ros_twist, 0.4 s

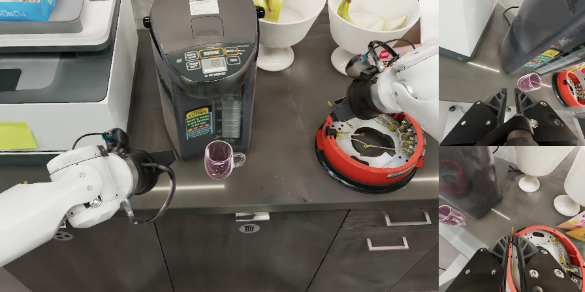R 592 -260 154, 48 29 -83, 52 -85 1, 1. L 483 102 134, 59 -34 -73, 9 -87 48, 13. Camera 17 12 869, 57 -3 -82, -6 -100 0

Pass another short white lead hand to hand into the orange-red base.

right_twist: {linear: {x: 0.054, y: -0.097, z: -0.021}, angular: {x: -0.34, y: -0.20, z: 0.22}}
right_gripper: {position: 0.000}
left_twist: {linear: {x: -0.004, y: 0.133, z: -0.061}, angular: {x: 0.41, y: 0.06, z: -0.03}}
left_gripper: {position: 0.013}
